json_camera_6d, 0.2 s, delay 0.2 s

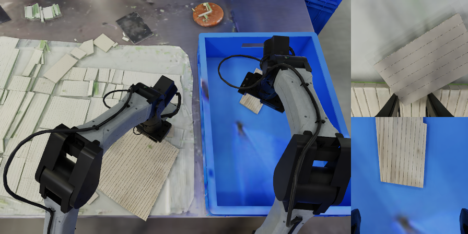R 263 -59 800, 11 19 98, 87 46 -19, 92. L -69 59 840, 0 42 91, 84 49 -23, 26. Camera 810, 0 -42 -91
{"right": {"position": [0.263, -0.059, 0.800], "rotation": [0.481, -0.870, 0.113, 0.870, 0.457, -0.187], "gripper": 0.092}, "left": {"position": [-0.069, 0.059, 0.840], "rotation": [0.540, -0.763, 0.355, 0.842, 0.490, -0.227], "gripper": 0.026}}

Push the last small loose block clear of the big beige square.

{"right": {"position": [0.240, -0.026, 0.755], "rotation": [0.496, -0.861, 0.109, 0.865, 0.479, -0.150], "gripper": 0.087}, "left": {"position": [-0.063, 0.053, 0.848], "rotation": [0.541, -0.754, 0.373, 0.841, 0.492, -0.227], "gripper": 0.026}}
